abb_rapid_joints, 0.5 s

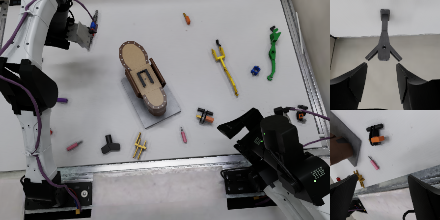R joints 23 13 26 -60 2 70, 125 -222 101, 64 23 -73, -51 -58 -63, 86. L joints -10 141 145 -94 -28 87, 475 335 155, 9 47 -88, -99 13 -3, 51. Camera -30 -28 804, 33 -1 -94, -7 -100 -1
T_ROB_R: MoveAbsJ [23.3,13.4,26.1,-59.8,2.4,70.5], vmax, fine, tool0;
T_ROB_R: g_MoveTo 85.8;
T_ROB_L: MoveAbsJ [-9.6,141.0,144.9,-94.0,-28.4,87.2], vmax, fine, tool0;
T_ROB_L: g_MoveTo 51.0;

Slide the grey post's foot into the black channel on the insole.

T_ROB_L: MoveAbsJ [-9.6,139.5,140.3,-92.1,-30.2,88.4], vmax, fine, tool0;
T_ROB_L: g_MoveTo 50.2;
